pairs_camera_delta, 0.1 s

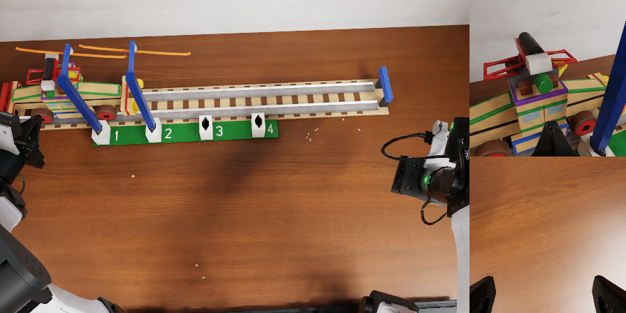R 348 46 744, 12 1 99, 96 27 -11, 68. L -416 -75 819, 28 -81 52, 96 26 -11, 0. Camera 899, 0 -37 -93

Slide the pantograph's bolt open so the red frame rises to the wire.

R: position x=+0 y=+0 z=+0 grip=+1 | L: position x=+5 y=-18 z=+10 rotation rx=+0.1 ry=+0.6 rz=+1.2
